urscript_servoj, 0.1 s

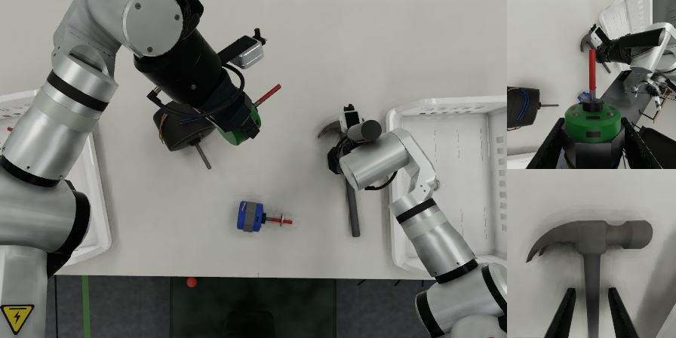R joints -39 -30 33 -69 -33 70 -68, 340 -220 17, 4 -1 -100, 15 -99 2, 44. L joints -80 31 -35 -57 89 99 90, 389 36 301, -37 -45 -81, -49 -65 58, 70. Camera 303 -3 896, 1 1 -100, 2 -100 -1
servoj([-0.6838, -0.5240, 0.5685, -1.2026, -0.5845, 1.2227, -1.1944]) # right
rq_move(129) # right
servoj([-1.3887, 0.5351, -0.6141, -0.9997, 1.5448, 1.7261, 1.5662]) # left
rq_move(55) # left

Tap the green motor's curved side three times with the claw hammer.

servoj([-0.6806, -0.5246, 0.5671, -1.2016, -0.5966, 1.2217, -1.2027]) # right
rq_move(112) # right
rq_move(97) # left
